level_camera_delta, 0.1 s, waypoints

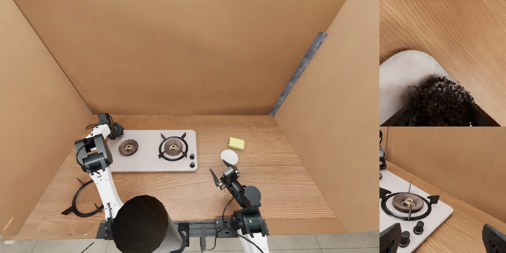R 140 625 289, -53 -1 85, 82 -27 51, 72. L -484 790 616, -12 82 56, 64 -37 67, 52. Camera 834, 1 76 65, 100 -1 0

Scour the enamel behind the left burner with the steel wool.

R501501500500501499501 L507501504502501492499
